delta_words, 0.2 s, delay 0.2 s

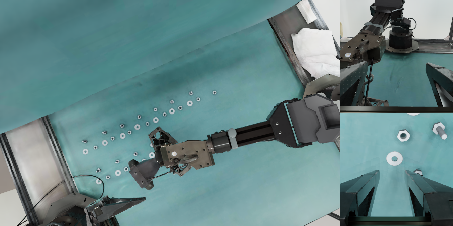R 3 724 -41, 2 100 1, -63 0 78, 27. L -45 453 -161, 89 -3 45, 45 -1 -89, 62. Camera 760, 0 99 11, 100 0 0

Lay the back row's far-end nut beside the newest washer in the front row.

R right 57 up 22 away 74 cw 15 tipleft 1 close 1 L right 0 tipaway 0
